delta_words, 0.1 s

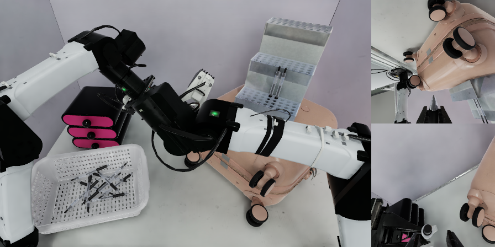R -11 330 457, -3 26 97, 83 55 -12, 26. L -62 385 500, 67 74 -4, 30 -22 93, 8. Camera 685, 1 65 76, 100 -2 0

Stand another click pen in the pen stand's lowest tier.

R right 3 up 11 away 2 ccw 1 tipleft 1 open 1 L close 8
